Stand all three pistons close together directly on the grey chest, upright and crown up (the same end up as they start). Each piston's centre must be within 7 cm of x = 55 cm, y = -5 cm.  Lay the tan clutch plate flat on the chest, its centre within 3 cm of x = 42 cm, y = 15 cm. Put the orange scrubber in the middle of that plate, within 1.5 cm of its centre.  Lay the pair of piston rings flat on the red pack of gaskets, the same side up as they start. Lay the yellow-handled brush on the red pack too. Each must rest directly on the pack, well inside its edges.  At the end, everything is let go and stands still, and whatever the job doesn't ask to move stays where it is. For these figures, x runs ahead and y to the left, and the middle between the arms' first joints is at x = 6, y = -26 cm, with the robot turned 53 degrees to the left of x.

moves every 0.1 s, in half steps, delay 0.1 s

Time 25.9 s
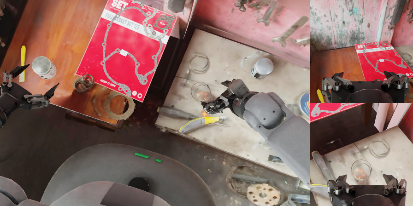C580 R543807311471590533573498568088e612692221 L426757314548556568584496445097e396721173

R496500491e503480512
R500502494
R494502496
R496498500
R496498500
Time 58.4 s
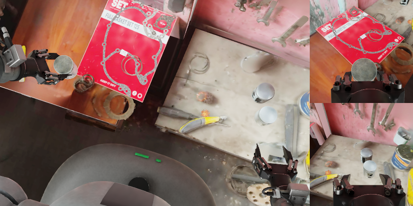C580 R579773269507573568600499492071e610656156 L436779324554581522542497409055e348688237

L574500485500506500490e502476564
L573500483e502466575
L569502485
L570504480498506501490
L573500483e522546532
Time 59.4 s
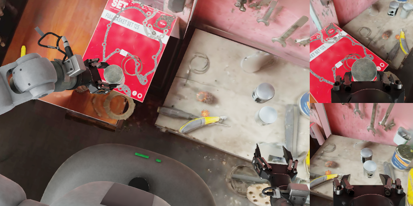C580 R579773269507573568600499492071e610656156 L472780317555581519538496408055e355692264

L569504483
L569504485500506500490
L569502485
L567504490500504500490
L566504488
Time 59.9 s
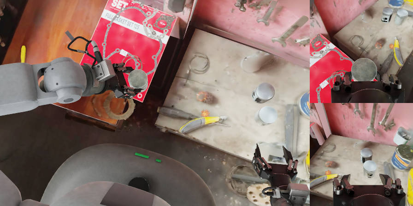C580 R579773269507573568600499492071e610656156 L490780314556581518535496406055e366693281

L566504493
L567504490501504502490e560504558
L567504490e561504555
L566502493
L566504493502504499490
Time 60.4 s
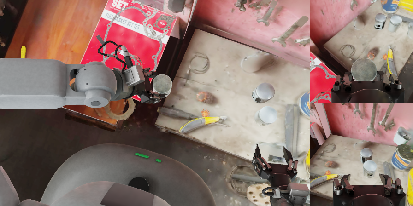C580 R579773269507573568600499492071e610656156 L506780311556582516533496406055e379695294

L566506493
L565510495e570504541
L567512495501502502490e573500542
L567516495
L563522496500502500490
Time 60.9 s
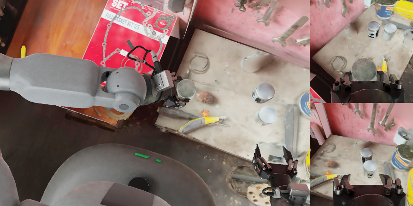C580 R579773269507573568600499492071e610656156 L525782308556581515531497405055e397699304

L562526494500504500490e571502525
L561530495e573494526
L561530497
L558534498501502502490
L559536496e572498512
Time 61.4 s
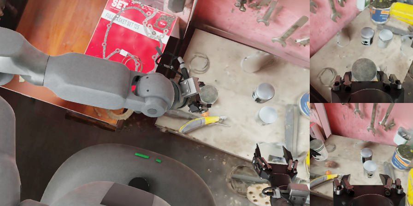C580 R579773269507573568600499492071e610656156 L542788305557581514528496404055e415701309

L559536496e574492513
L558534500503502501490
L557534503
L558536500501502502490
L560536493e575492500
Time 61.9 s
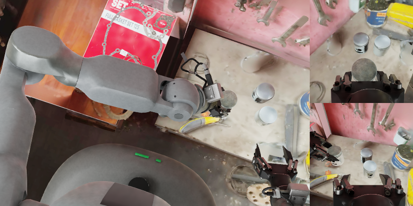C580 R579773269507573568600499492071e610656156 L557796302557581512526496404055e433703310

L559536498502502499490e575488500
L533520506
L523524508
L530526505
L533528497500502500490e546500490
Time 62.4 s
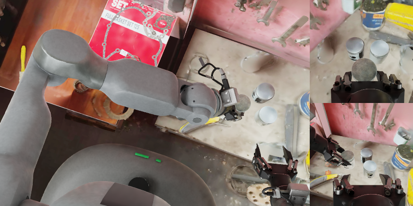C580 R579773269507573568600499492071e610656156 L569802301557581512525497403055e446703308

L516518502e529492497
L505518511
L505522507
L503524503
L501520502
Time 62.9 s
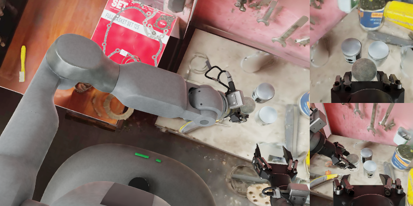C580 R579773269507573568600499492071e610656156 L572807300557581511524496403055e452703307

L502516506
L503514503
L503516501
L502516504
L502512504
